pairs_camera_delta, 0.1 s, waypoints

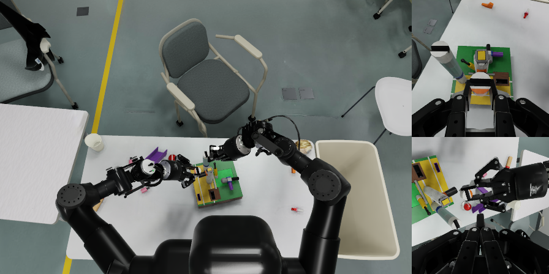R 17 81 1061, -62 33 71, -78 -28 -56, 0. L -41 142 1169, 65 13 75, 27 88 -39, 28. Camera 1372, 0 -41 -91

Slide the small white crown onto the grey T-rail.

R: position x=+0 y=+0 z=+0 rotation rx=+0.0 ry=-0.1 rz=+0.0 | L: position x=+16 y=-1 z=+4 rotation rx=+0.0 ry=+1.3 rz=+1.7 grip=-28
